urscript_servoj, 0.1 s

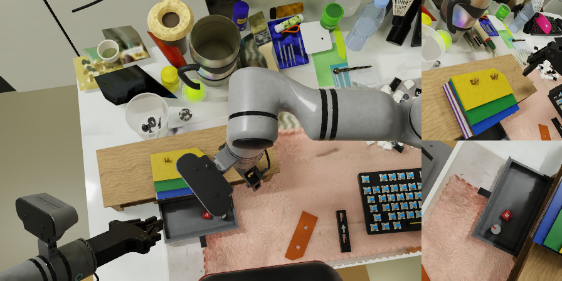R joints 87 91 -139 -83 87 86 -42, 295 -39 166, 2 -1 -100, 86 52 1, 61. L joints 98 62 67 131 86 -70 -197, 213 121 195, 31 -70 -64, -47 -70 54, 11. Camera 126 36 989, 27 -4 -96, -14 -99 0
servoj([1.5137, 1.5814, -2.4236, -1.4415, 1.5149, 1.5047, -0.7277]) # right
rq_move(12) # right
servoj([1.7024, 1.0852, 1.1704, 2.2781, 1.5022, -1.2191, -3.4348]) # left
rq_move(212) # left

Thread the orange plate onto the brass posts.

servoj([1.3216, 1.4765, -2.4475, -1.7008, 1.4393, 1.4750, -0.8288]) # right
rq_move(9) # right
rq_move(214) # left
